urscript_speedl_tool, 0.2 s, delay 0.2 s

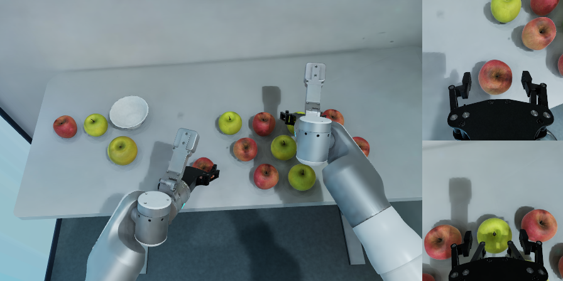R 167 786 535, 10 70 71, 99 0 -14, 70. L -97 785 402, 23 64 73, 95 0 -30, 71. Camera 874, -7 85 51, 100 8 0

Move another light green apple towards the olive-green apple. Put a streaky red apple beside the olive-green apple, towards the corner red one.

speedl(in_tool([-0.049, 0.002, 0.079, 0.00, 0.00, 0.00]), a=5) # right
rq_move(0) # right
speedl(in_tool([-0.051, 0.002, 0.080, 0.00, 0.00, 0.00]), a=5) # left
rq_move(0) # left
